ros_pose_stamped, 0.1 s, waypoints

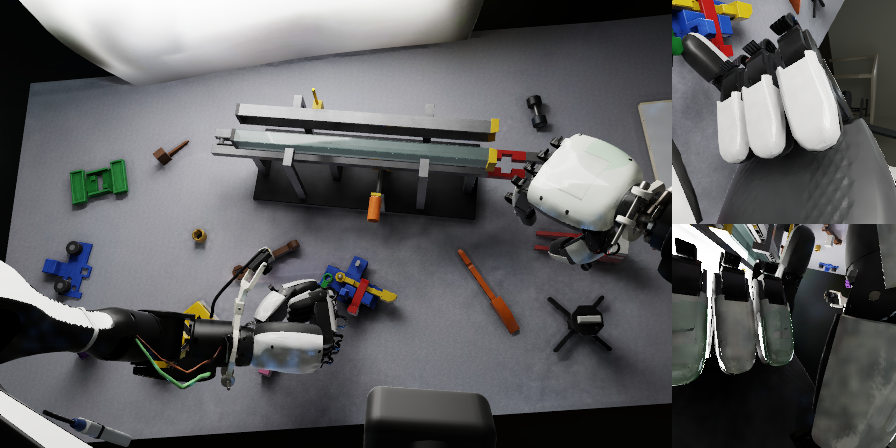R 343 -138 168, -45 54 -71, -73 -69 -5, 30, tips 48 100 69, 50 47 74, 23 76 8, 36 74 -7, 49 74 -22. L 275 142 52, 48 -18 -86, -37 -93 -2, 7, tips 27 -95 61, 26 -61 63, 13 -81 3, 28 -79 -10, 44 -78 -23. Camera 142 22 852, 28 12 -95, 7 -99 -11
right_pose: {position: {x: 0.3429, y: -0.1379, z: 0.1681}, orientation: {x: -0.854, y: 0.357, z: 0.337, w: 0.173}}
right_gripper: {position: 0.0297}
right_thumb: {thumb_x: 0.0483, thumb_y: 0.1004, thumb_z: 0.0688}
right_index: {index_x: 0.0502, index_y: 0.0466, index_z: 0.0740}
right_middle: {middle_x: 0.0232, middle_y: 0.0757, middle_z: 0.0083}
right_ring: {ring_x: 0.0357, ring_y: 0.0744, ring_z: -0.0072}
right_little: {little_x: 0.0489, little_y: 0.0745, little_z: -0.0222}
left_pose: {position: {x: 0.2749, y: 0.1424, z: 0.0519}, orientation: {x: 0.946, y: -0.186, z: 0.263, w: 0.043}}
left_gripper: {position: 0.0073}
left_thumb: {thumb_x: 0.0274, thumb_y: -0.0952, thumb_z: 0.0607}
left_index: {index_x: 0.0256, index_y: -0.0610, index_z: 0.0634}
left_middle: {middle_x: 0.0128, middle_y: -0.0807, middle_z: 0.0025}
left_ring: {ring_x: 0.0284, ring_y: -0.0793, ring_z: -0.0102}
left_little: {little_x: 0.0441, little_y: -0.0780, little_z: -0.0230}

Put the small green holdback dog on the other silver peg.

right_pose: {position: {x: 0.3434, y: -0.1382, z: 0.1681}, orientation: {x: -0.855, y: 0.355, z: 0.337, w: 0.172}}
right_gripper: {position: 0.0352}
right_thumb: {thumb_x: 0.0483, thumb_y: 0.0995, thumb_z: 0.0686}
right_index: {index_x: 0.0501, index_y: 0.0482, index_z: 0.0735}
left_pose: {position: {x: 0.2740, y: 0.1435, z: 0.0405}, orientation: {x: 0.947, y: -0.184, z: 0.261, w: 0.042}}
left_gripper: {position: 0.0000}
left_thumb: {thumb_x: 0.0274, thumb_y: -0.0953, thumb_z: 0.0607}
